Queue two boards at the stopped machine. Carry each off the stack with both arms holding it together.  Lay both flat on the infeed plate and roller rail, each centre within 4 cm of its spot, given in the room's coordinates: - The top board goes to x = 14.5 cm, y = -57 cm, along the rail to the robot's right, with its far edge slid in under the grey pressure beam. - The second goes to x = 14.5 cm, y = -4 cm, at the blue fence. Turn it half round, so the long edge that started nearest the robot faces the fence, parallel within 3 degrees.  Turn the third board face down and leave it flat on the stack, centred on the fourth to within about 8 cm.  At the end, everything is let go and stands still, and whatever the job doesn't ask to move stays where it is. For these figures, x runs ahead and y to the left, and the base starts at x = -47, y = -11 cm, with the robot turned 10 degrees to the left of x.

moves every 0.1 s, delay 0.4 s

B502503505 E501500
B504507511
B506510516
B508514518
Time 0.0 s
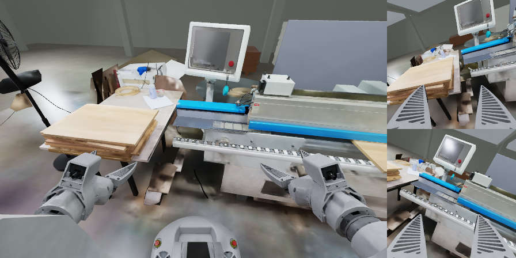C536 R571594339502535594594467511119e549559177 L437595339496536593595531492119e390534196 E500536

B509515520
B510516520
B510516520
B510516520
B510516520
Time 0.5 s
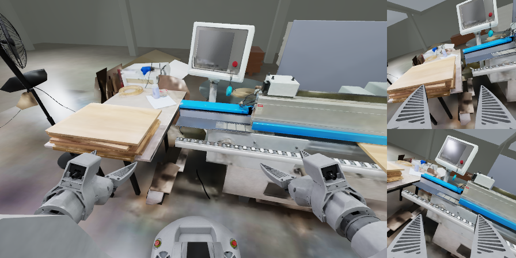C535 R575594342501535594594467512119e554559179 L441595341495536593595531493119e395534198 E500536

B510516520
B510516520
B510516520
B510516519
B510516519
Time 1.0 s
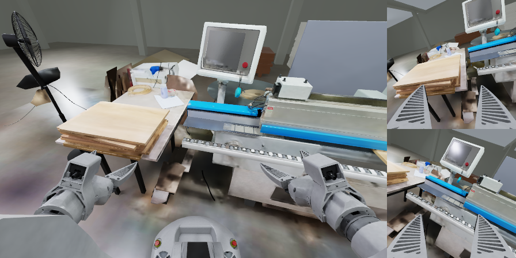C536 R570596341501535594594467512119e548560178 L435596340496536593595531493119e389535197 E500536

B510516519
B510516520
B510516520
B510516520
B510516520
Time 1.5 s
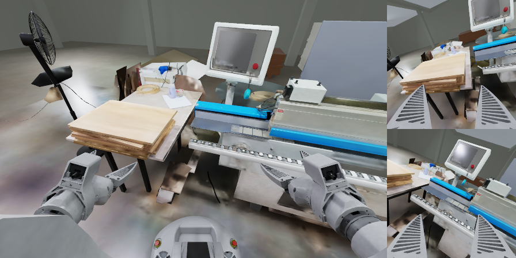C536 R572593341501535594594467511119e549558178 L438594341496536593595531492119e391533198 E500536

B510516520
B510516520
B510516520
B510515520
B510515520
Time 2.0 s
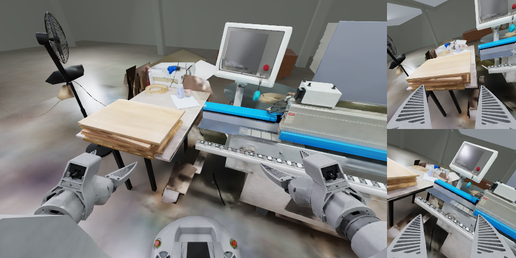C536 R575593338501535594594467512119e553557175 L440593338495536593595531493119e394532194 E500536

B510515520
B510516519
B510516520
B510516519
B510516520
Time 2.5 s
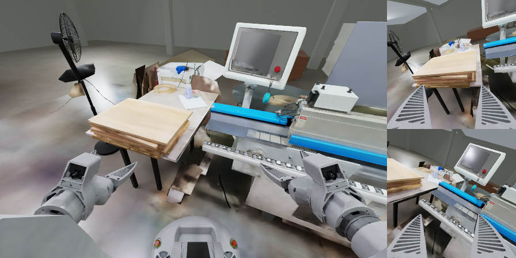C535 R577595339501535594594467512119e556559176 L443595338495536593595531493119e397534195 E500536

B510516520
B510516520
B510515520
B510515520
B510515520
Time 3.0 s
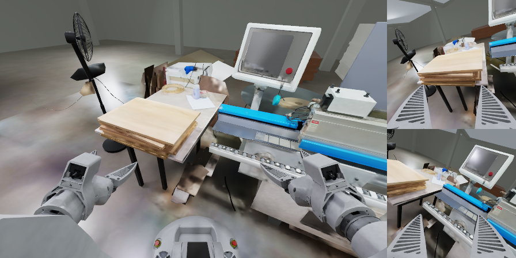C536 R571596339502535594594467510119e547561176 L436597340497536593595531492119e389536197 E500536

B510515520
B508512514
B506508508
B505505504
hold
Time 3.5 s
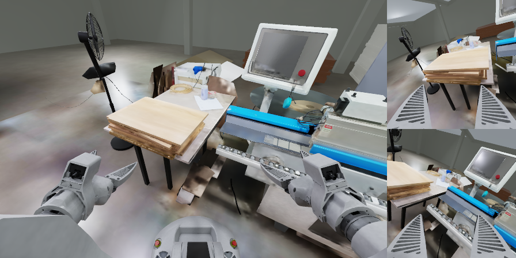C536 R573597340499535594593467514119e555561176 L439598336493536593595531495119e396536193 E500536

hold
hold
hold
hold
R493501504501497496460 L499502515499503504460
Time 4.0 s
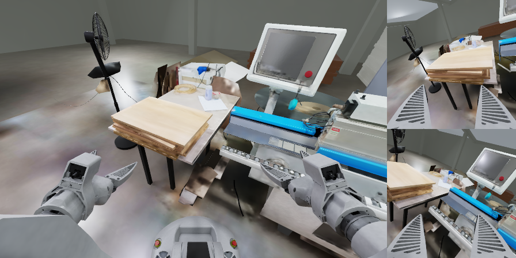C536 R574597339500535594594467513119e555562176 L440598337494536593595531494119e395537194 E500536

R486503509502494492460 L499504530499506509460
R482503512502493491460 L500503538499508511460
R488500509502495494470 L500500525500505507472
R489501508502495494479 L500500525500505507480
R487503510502494492495 L500504531499506509500
R482502512502493491500 L499503539500508512500
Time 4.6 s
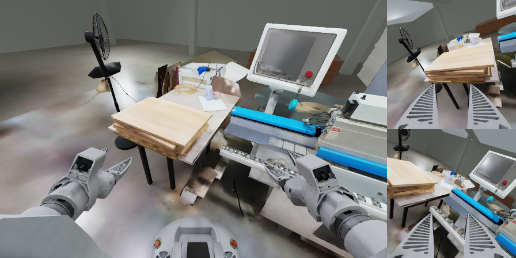C536 R570598341497534594590459518067e559564176 L439600345497538592591539487066e392540201 E500536

R488500509502495494500 L500500526500505508500
R488502508502495494500e504509506 L500501525499505507500
R486503510502494491500e505511508 L500504531499506509500
R481502512502493491500 L499504538499507511500
R488500508502495495500 L499500525500505507500
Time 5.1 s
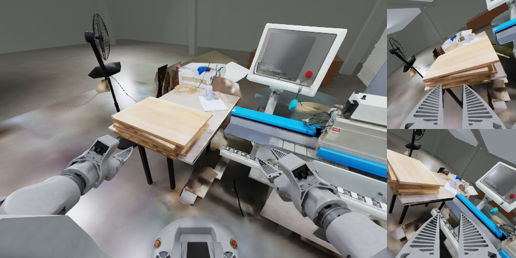C536 R564599345492532594583449524044e565569179 L438601359500539592583551479045e386542218 E500536

R489502508502495494500 L499498526500505507500
R485502510502494491500 L499502532499507509500
R481502512502493490500 L498501539500508512500e500489539
R489502508501496494500 L500498526501505507500e501502521
R489502508502495494500 L497491530502504507500
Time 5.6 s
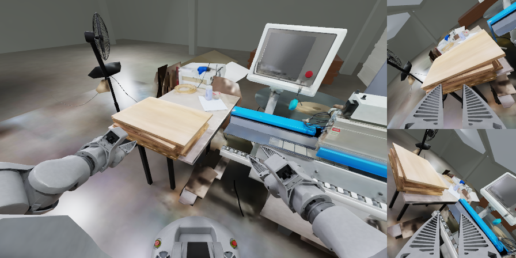C536 R559601349488531594573439530044e569573183 L438604372503542591574561470045e384539233 E500536

R486503510502494492500 L497499534500506509500
R481503512502492491500 L496494543500507512500e503494535
R488501508502495494500 L497484533502505508500e502509516
R489502508502496494500 L496479537504504506500
R484502510502494492500 L497498535501506508500
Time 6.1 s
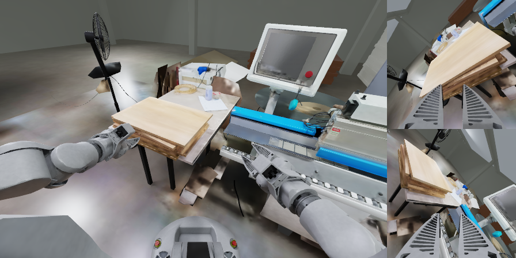C536 R551602353483530594561428534044e574578188 L437610385506547588560569459045e383537247 E500536

R482502512502492490500 L496493544501506510500
R489501508502495494500 L499484533502504506500e505517515
R488501508502495494500e503508511 L499486532502504506500e506516515
R483503510502494492500 L499503532499506509500
R481502512502493491500 L500499540500507510500
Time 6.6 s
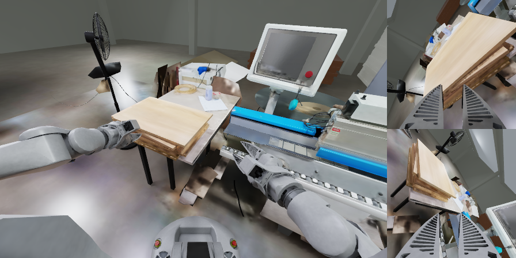C536 R544604358477530593547420538044e578583194 L436611400508550586542577452045e385539259 E500536

R488500508502495494500 L500489530502504505500
R488500508502495494500 L501491528501504505500
R484503510502493491500 L501501532499507509500
R481502512503492490500 L500498540500508510500
R488500508502495494500 L501493528501505506500
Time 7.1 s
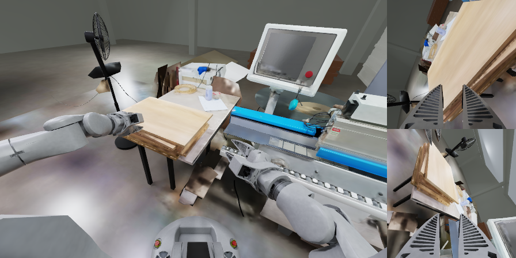C536 R539605361473531591536415539044e581587200 L434611413508551585529581449045e388545269 E500536

R488501508502495494500 L502495527501505506500
R484503510502493491500 L502502532499506509500
R481503512502492490500 L501501539499507510500
R488500508502495494500 L503495527501505506500
R487500509503495493500 L503499522501504504500
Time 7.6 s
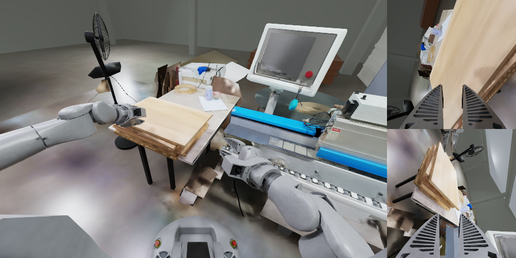C536 R532607366469532589521410539044e585591208 L433612428509554584511583445045e393546280 E500536

R483503510502493491500 L502508520499504505500
R483503511502493491500 L502509521499504504500
R488500508502495493500 L503504516500503503500e512504512
R489501507502495494500 L503505511
R489501507502495494500 L504511506
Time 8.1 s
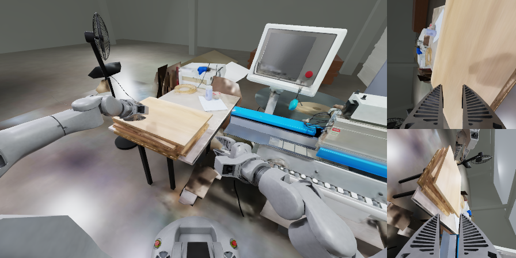C536 R525609370464534587504408538044e588594217 L432615441509557582497582443045e399546291 E500536

R490502506502496495500 L503512504
R492501505501497496500 L503507504
R493501504501497496500 L503505504
R494500504501497496500 L502505503
R494501503501497497500 L502504503
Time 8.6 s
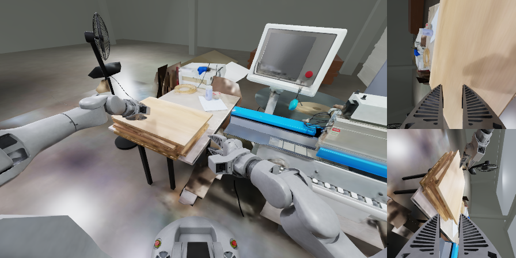C536 R520610373461535585492407535044e589596225 L432619446509557581494582443045e403547296 E500536

R494501503501498497500 L502504503
R494502502501498497500 L502504503
R495501502 L502504502
R497501501 L502502501
R498500500 L502501501
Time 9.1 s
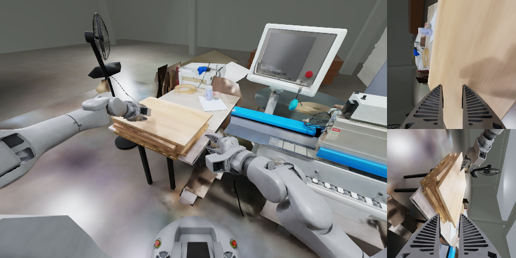C536 R518610375460537584486407534044e590597228 L432621448509557581494582443045e405548297 E500536

L502500501
L502500500
L502500500
hold
hold
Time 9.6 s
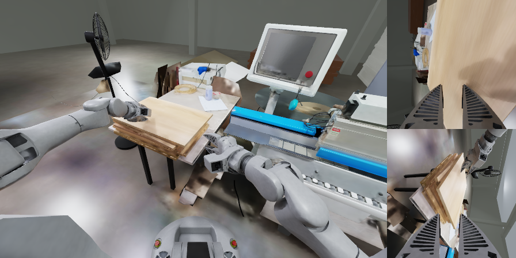C536 R517610376460537584485407533044e590597230 L432622448509557581494582443045e406548298 E500536

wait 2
L502505499
L502511498
L503514495
L503514493
L504514491
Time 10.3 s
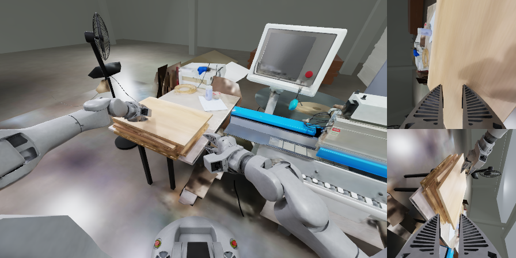C536 R516610376459537584484407533044e590597230 L433622449510557582493582444045e406549298 E500536

L505516489
L507517486
L508518483
L510518480497500500500
L512517477496500500500
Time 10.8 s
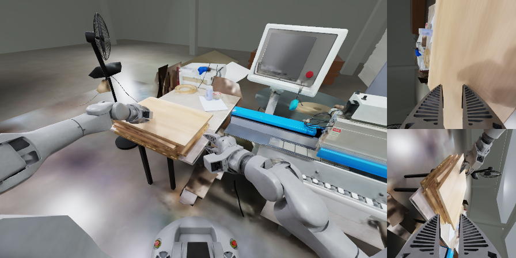C536 R516610376459537584484407533044e590597230 L434624448509555583493584446044e406550297 E500536

L512516476496500500500
L512516476496500500500
L514520471496500500500e494509488
L514519472496500500500
L511519476496500500500
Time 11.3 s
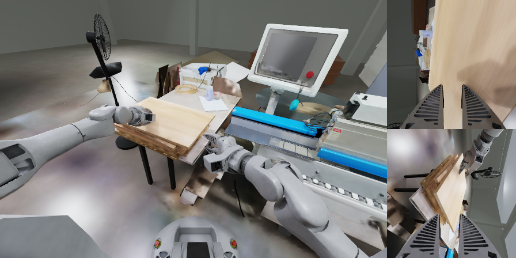C536 R516610376459537584484407533044e590597230 L439624444509554584493584447043e404552294 E500536

L511518476496500499500
L512518475496501499500
L512517475495501500500
L512517475495500500500
L512518475496500500500
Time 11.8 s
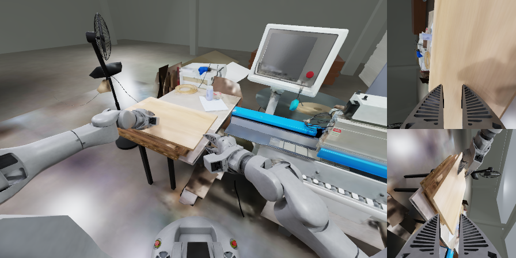C536 R516610376459537584484407533044e590597230 L445624436509553584493585447043e402554290 E500536

L512519476496500500500
L512519476496500500500
L513518475495500499500
L513519474495500499500
L512519474495501500500
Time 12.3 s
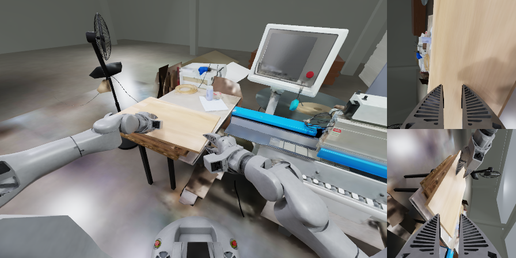C536 R516610376459537584484407533044e590597230 L450624429509553584493585447042e400556287 E500536

L512519475496501500500
L512519475496500500500
L513520474495500500500
L513519474495500500500
L513520474495500499500
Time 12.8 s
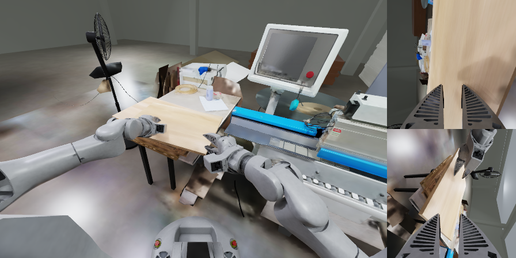C536 R516610376459537584484407533044e590597230 L456624422509553584493585447042e400558284 E500536

L513519474495500499500
L513519474495501500500
L512514475495501500500
L510508477495500500500
L508496481495500500500
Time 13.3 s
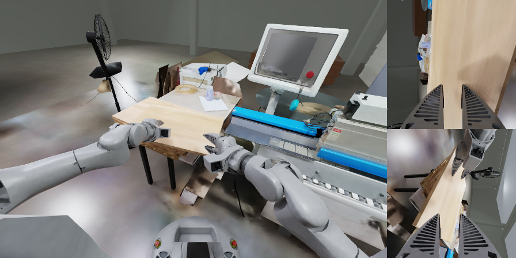C536 R516610376459537584484407533044e590597230 L461624415509553585494585448042e400559283 E500536

L506484485496500500500
L503472491
L500466496e495491501
L498472499e496493500
L498481499
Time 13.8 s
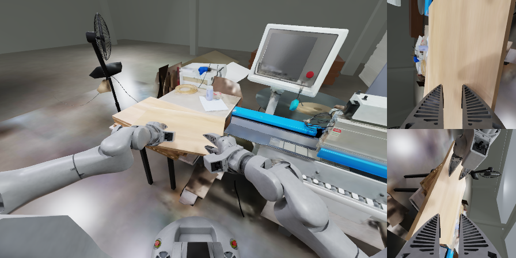C536 R516610376459537584484407533044e590597230 L467622406510557581493582443044e399559282 E500536

L497491500
L496497502
L496503501
L496504501
L500500500
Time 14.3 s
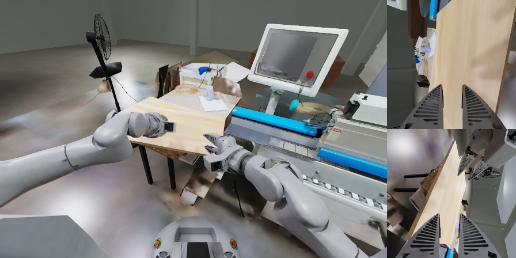C536 R516610376459537584484407533044e590597230 L468610405510557582493582443044e398556283 E500536

L500500500
hold
hold
hold
hold
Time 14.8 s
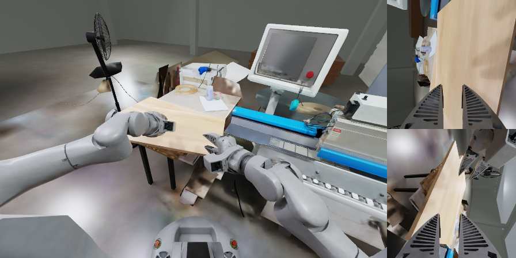C536 R516610376459537584484407533044e590597230 L468610405510557582493582444044e397555282 E500536

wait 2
R502504498 L485503496504502499500
R504506495502501501500 L472506492507505498500
R505509492 L464517483506506499500
R505510494 L478518485502504501500
R506508496502501500500 L478517486502504501500
R507508495503502501500 L473510488506506498500
R508512492502502501500 L463515484506506499500
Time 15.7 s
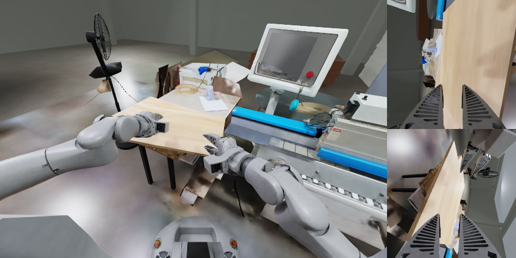C536 R516610375459534584485406531044e590597228 L461608405514550586494587451044e392552275 E500536

R506508495 L477517486502504501500e494488480
R507508495 L477514488503504500500e496492483
R508507495502502501500 L474519483504505498500
R509510494503502501500 L466522480505506499500
R508510495 L479514487503504500500
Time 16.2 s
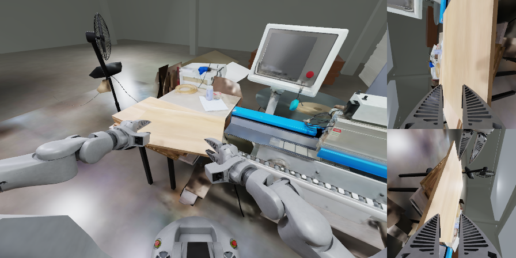C536 R518614372459531586487405528044e591595221 L446611401521540589490592461044e385539261 E500536

R507511495501502500500 L479514489504503499500e500507490
R508512495504502501500 L475512489507505497500e500519486
R507516493504502502500 L471526482506505497500
R505527492507501504500 L483532485509503495500
R503535493511500505500 L493535491513501494500
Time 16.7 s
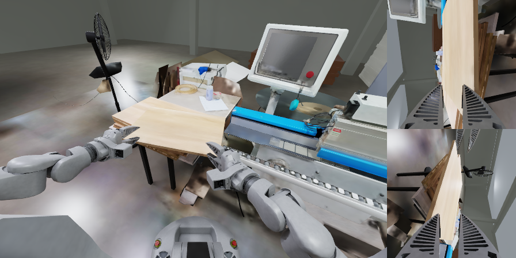C536 R520616370461526588489403524044e591593217 L434613397529529591490596473044e385538256 E500536

R502535493508500504500 L499524498510500494500
R500526506506500503500 L504514512509500494500
R497518520507500504500 L508512520509500495500e525543519
R496511527505501503500 L511506526507500496500
R496503527503501502500 L511499524504500497500
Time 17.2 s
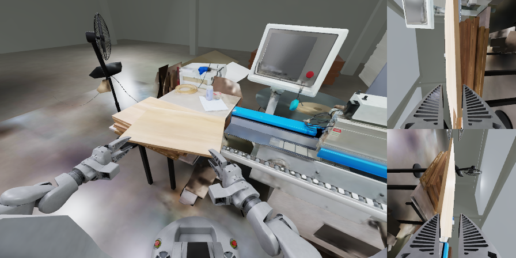C536 R522627367460510591495401509044e588593216 L426628390534512593495599489044e388555254 E500536

R497497523 L510496520503500498500
R499499513 L507497511
R499499510 L506498509
R498501510501500501500 L506500508
R498500511 L506500508
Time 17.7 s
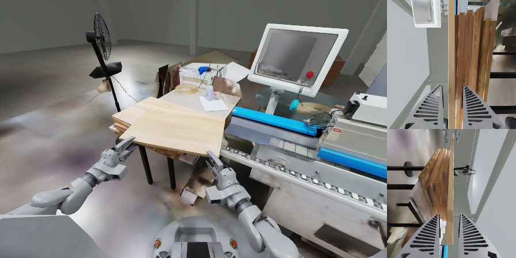C536 R520632377460502592498400501044e583597224 L429632400534502594499600499044e396568261 E500536

R499500509 L506501507
R499499508 L505501505501501500500
R499500506 L505501504
R499500506 L504500504
R499501506500500502500 L505499504
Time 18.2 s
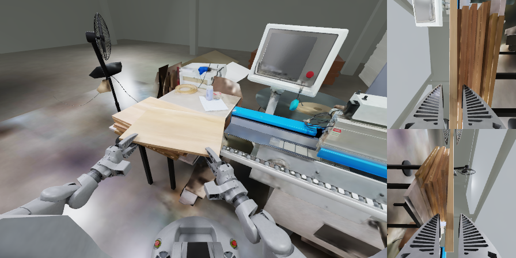C536 R519632382460500592499400500044e581599228 L430631405534500594499600500044e399570264 E500536

R499501506 L505500503
R500500504 L504501502
R500499502 L503501500
L503500499
L503501499
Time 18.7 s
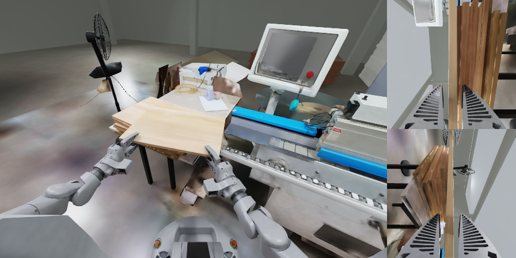C536 R518633385460500592499400499044e580600231 L431631407534500594499600501044e400571267 E500536

L502501499
L502501498
L502501499
L501501499
hold
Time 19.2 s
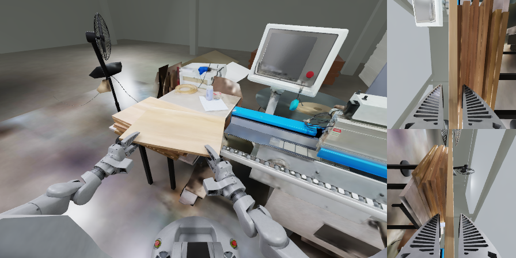C536 R518632385460500592500400500044e580600231 L431631408534500594499600501044e400571267 E500536

hold
hold
R500500500500500500460 L500500500500500500460
R500500500500500500460 L500500500500500500460
R500500500500500500474 L500500500500500500475
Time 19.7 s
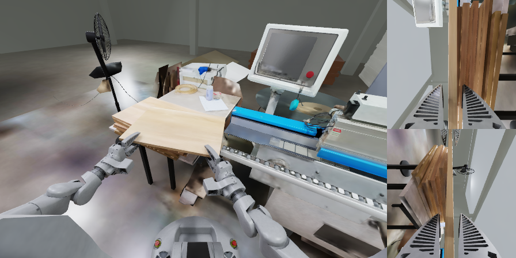C536 R518632385460499592500400500044e580600231 L432632407535500594500600500044e400571267 E500536

R500499500500500500478 L500500500500500499480
R500499500500500500478 L500500500500500499480
R501499500500500500478 L500500500500500500480
hold
hold
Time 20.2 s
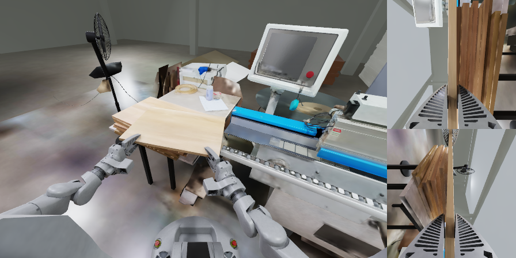C536 R518633385460500592500400500023e579600231 L432632407535500594500600500021e400572266 E500536

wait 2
R510499506501504500490 L506499487501495500490
R520498512502508500490 L511499473502490499490
R518499511502507500490 L512502472501492499490
R512495508504504499490 L510498477503495499490
R509489508506504499490 L510490481505495499490
R508477506506502499490 L511477486506497499490
R505466503505500499490 L511466491505499499490
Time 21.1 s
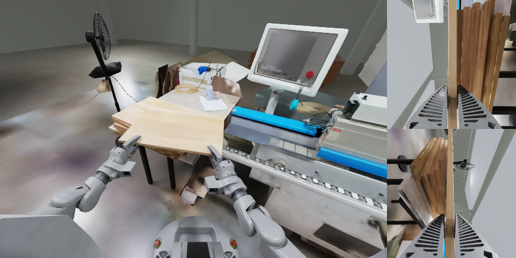C536 R524632388467498594501400499023e578600231 L434631401525498597500600502021e399573258 E500536

R508462498504497499490 L516461489504499500490
R514463494503496499490 L521460484504498500490
R518467492502495499490 L527464479502497500490
R521469491501494499490 L529466476502497500490
R511480493501496499490 L519478484
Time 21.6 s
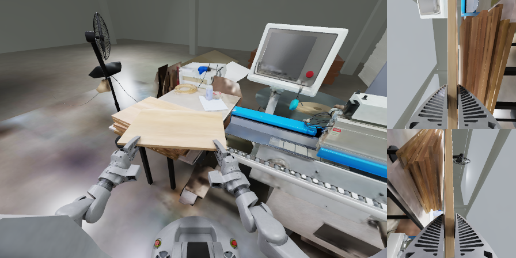C536 R530622390470492595501400492023e580599231 L438622395519492598500600508021e398574249 E500536

R500492496 L509489493
R496498498 L504493499
R496496499 L504491500
R496496499 L504491500
R496496498 L504491500
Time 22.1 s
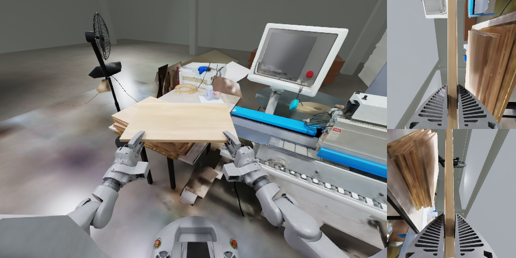C536 R538611388465492593500400491023e590596228 L446612388514492599500600508021e397573242 E500536

R496496498 L504491500
R496496499 L504491500
R496496499 L504491500 B502498494
R496496499 L504491500 B504495488
R496496499 L504491500 B505492483
R496496499 L504491500 B506489481
R496496499 L504491500 B507488480
R496496499 L504491500 B507487481
R496496499 L504491500 B507486481
R496496499 L504491500 B507486481
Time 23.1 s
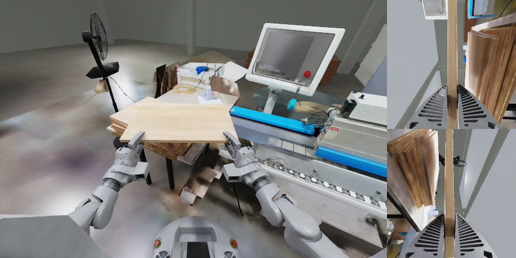C536 R539612388466492594500400491023e590596228 L447612389515492599500600508021e397573243 E500536

R496496499 L504491500 B507486481
R496496499 L504491500 B507486480
R496496499 L504491500 B507486480
R496496499 L504491500 B507486480
R496496499 L504491500 B507486480
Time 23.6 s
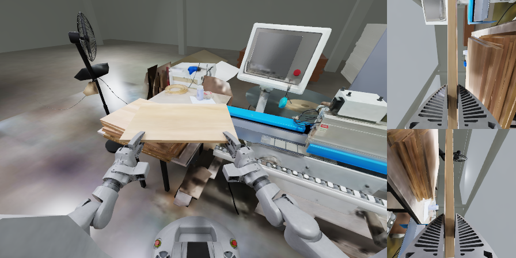C536 R539610389468492594500400491023e586594227 L447610392518492598500600508021e393571248 E500536

R496496499 L504491500 B507486481
R496496499 L504491500 B507486481
R496496499 L504491500 B507486481
R496496499 L504491500 B507486481
R496496499 L504491500 B507486480
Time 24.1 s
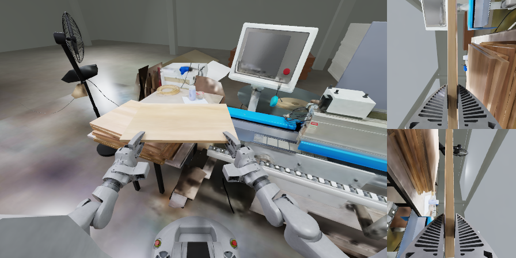C536 R536608390467492594500400491023e586593229 L444608391516492598500600508021e393569246 E500536

R496496499 L504491500 B507486480
R496496499 L504491500 B507486480
R496496499 L504491500 B507486481
R496496499 L504491500 B507486481
R496496499 L504491500 B507487481
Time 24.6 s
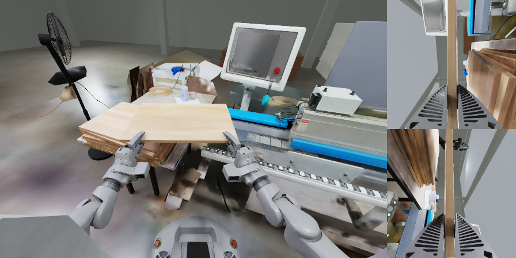C536 R539614392466492594500400491023e590599231 L447615392515492598500600508021e397576247 E500536

R496496499 L504491500 B507487481
R496496499 L504491500 B507487480
R496496499 L504491500 B507486480
R496496499 L504491500 B508486480
R496496499 L504491500 B508486480
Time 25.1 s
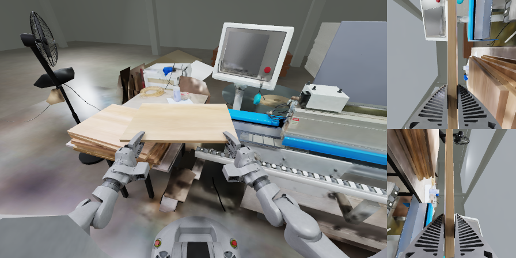C536 R539609391468492594500400491023e586593228 L447609393518492598500600508021e393570249 E500536

R496496499 L504491500 B508486481
R496496499 L504491500 B507486481
R496496499 L504491500 B507486481
R496496499 L504491500 B507486481
R496496499 L504491500 B507486480
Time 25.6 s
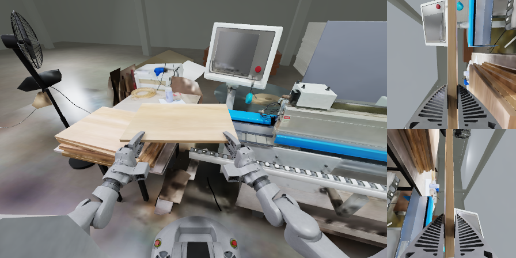C536 R535609389469492595500400491023e581593226 L443609392518492598500600508021e388570248 E500536

R496496499 L504491500 B507486480
R496496499 L504491500 B508487480
R496496499 L504491500 B508487481
R496496499 L504491500 B508487481
R496496499 L504491500 B508486481
